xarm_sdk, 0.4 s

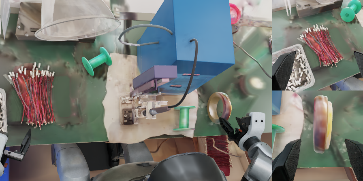R 141 -356 103, 65 0 -76, -6 -100 -6, 59. L 162 274 180, 74 -33 -58, -38 -92 3, 82. Camera 143 191 852, 13 -31 -94, -7 -95 30
right.set_servo_cartesian([140.5, -355.7, 102.8, -175.4, -40.4, -6.7])
right.set_gripper_position(615)
left.set_servo_cartesian([162.3, 273.7, 180.4, 176.6, -54.3, -19.7])
left.set_gripper_position(850)

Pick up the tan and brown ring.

right.set_servo_cartesian([154.3, -353.5, 84.0, -174.9, -39.8, -7.6])
right.set_gripper_position(531)
left.set_servo_cartesian([162.7, 271.4, 181.8, 176.2, -54.6, -20.0])
